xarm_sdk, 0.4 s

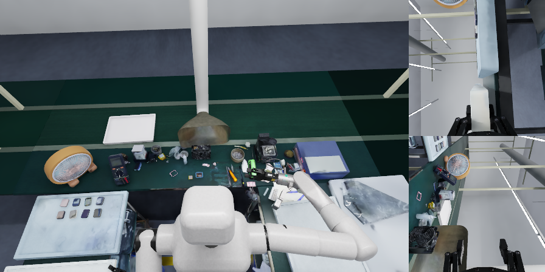R 306 -198 311, 22 98 0, 0 0 100, 57. L -65 497 18, 41 91 0, -1 1 -100, 25. Camera -119 5 1295, 55 1 -83, -2 -100 -2
right.set_servo_cartesian([305.7, -197.7, 310.6, 90.2, 0.1, 167.3])
right.set_gripper_position(695)
left.set_servo_cartesian([-64.7, 497.2, 17.8, -89.9, 0.7, -24.5])
left.set_gripper_position(298)

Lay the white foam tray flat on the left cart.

right.set_servo_cartesian([305.7, -197.8, 310.4, 90.2, 0.1, 167.4])
right.set_gripper_position(700)
left.set_servo_cartesian([-63.4, 497.1, 3.4, -89.9, 0.4, -24.4])
left.set_gripper_position(0)
